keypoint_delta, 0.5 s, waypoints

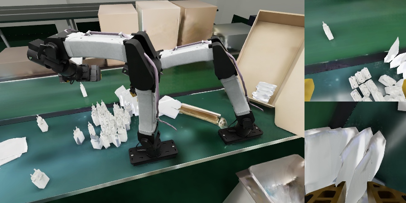R -74 500 618, -31 91 29, 70 42 -58, 21. L -284 350 575, -4 68 73, 100 -1 7, 94. Camera 613, 0 65 76, 100 0 0

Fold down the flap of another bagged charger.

R507506499502505492496500497 L500500500
